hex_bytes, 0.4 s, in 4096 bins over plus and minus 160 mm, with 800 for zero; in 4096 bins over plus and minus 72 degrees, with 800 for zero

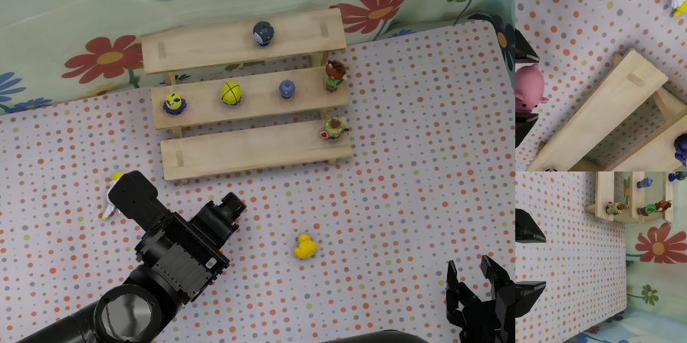R 292 1037 125, -13 58 81, 99 -1 16, 40. L -47 1101 214, 27 84 46, 62 -52 59, 50. Camera 1196, 0 97 25, 100 0 0

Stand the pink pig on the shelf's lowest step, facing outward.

8008008008008008009FF9D97FF81C6C0861B2FA51
